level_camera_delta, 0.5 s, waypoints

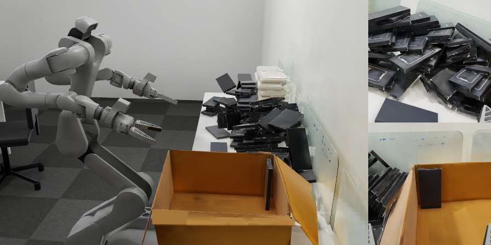R -117 624 1551, 93 34 -13, -15 2 -99, 119. L -46 641 2075, 92 37 -10, 1 -28 -96, 119. Base. Camera 923, 0 34 94, 100 0 0

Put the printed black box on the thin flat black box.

R500500500500500500500 L500500500 B524508500
